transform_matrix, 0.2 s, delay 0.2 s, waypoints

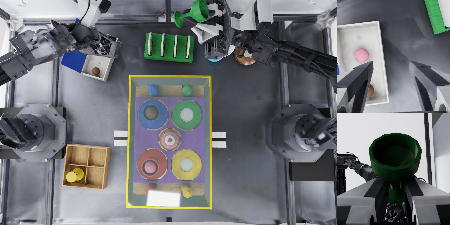R 257 -46 371, 0 82 57, 100 2 -3, 11. L 282 195 170, 34 -16 -93, -39 -92 1, 40. Camera -2 -7 865, 9 1 -100, 0 -100 -1
right matrix: 0.036 0.999 -0.001 0.257 -0.568 0.021 0.822 -0.046 0.822 -0.029 0.569 0.371; gripper: 0.011
left matrix: 0.856 -0.387 0.343 0.282 -0.354 -0.922 -0.157 0.195 0.377 0.013 -0.926 0.170; gripper: 0.040

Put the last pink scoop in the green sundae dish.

right matrix: 0.036 0.999 0.001 0.257 -0.567 0.020 0.824 -0.045 0.823 -0.030 0.567 0.371; gripper: 0.000
left matrix: 0.961 -0.273 0.042 0.292 -0.276 -0.947 0.165 0.240 -0.005 -0.170 -0.985 0.083; gripper: 0.039
